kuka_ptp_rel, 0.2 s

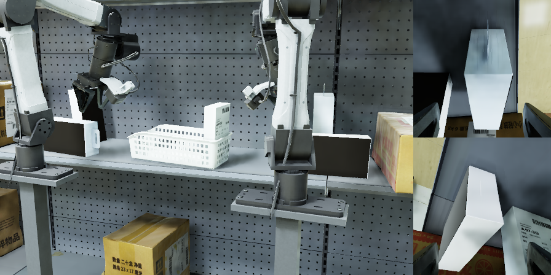R joints 21 89 71 -72 19 -99, 269 -264 140, 13 -30 -95, 86 50 -4, 73. L joints -20 82 66 -77 -20 78, 229 289 144, 7 35 -94, -99 15 -1, 72. Camera -785 -437 305, 92 35 -21, 35 -94 0

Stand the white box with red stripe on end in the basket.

R: PTP_REL {A1 0.17, A2 -0.14, A3 -0.20, A4 0.18, A5 0.16, A6 0.19}
R: GRIP(72.8)
L: PTP_REL {A1 -0.05, A2 -0.10, A3 -0.03, A4 -0.09, A5 -0.02, A6 -0.01}
